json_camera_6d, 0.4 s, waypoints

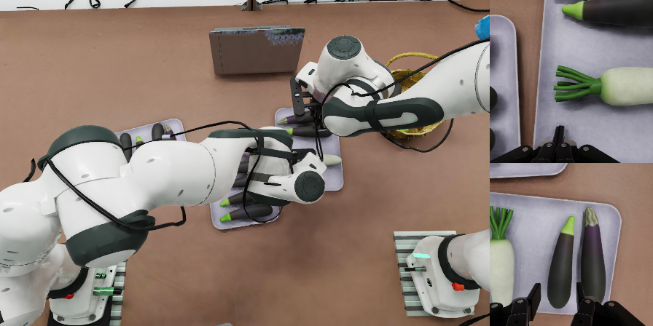R 222 -135 1012, 3 31 95, -10 -94 31, 45. L 138 52 1046, -1 -2 100, 100 -2 1, 0. Camera 1025, 0 -32 -95
{"right": {"position": [0.222, -0.135, 1.012], "rotation": [-0.994, 0.106, -0.005, -0.102, -0.945, 0.312], "gripper": 0.045}, "left": {"position": [0.138, 0.052, 1.046], "rotation": [-0.018, -1.000, -0.015, 1.000, -0.018, 0.008], "gripper": 0.000}}

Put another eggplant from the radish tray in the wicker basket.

{"right": {"position": [0.198, -0.132, 1.017], "rotation": [-1.000, 0.018, 0.021, -0.010, -0.946, 0.324], "gripper": 0.045}, "left": {"position": [0.140, 0.054, 1.052], "rotation": [-0.017, -1.000, -0.013, 1.000, -0.017, 0.008], "gripper": 0.000}}
